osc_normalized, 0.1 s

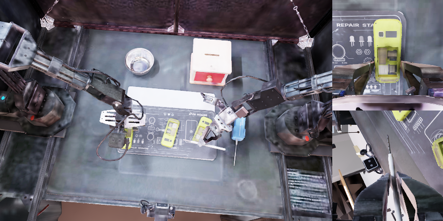R -96 -116 92, -50 67 -55, 33 -44 -84, 7. L -44 155 26, -14 0 -99, 0 100 0, 46. Camera -293 4 865, 37 1 -93, 7 -100 2

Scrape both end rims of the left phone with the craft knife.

[0.000, 0.000, 0.000, 0.000, 0.000, 0.000, 1.00, 0.000, 0.000, 0.000, 0.000, 0.000, 0.000, -0.86]
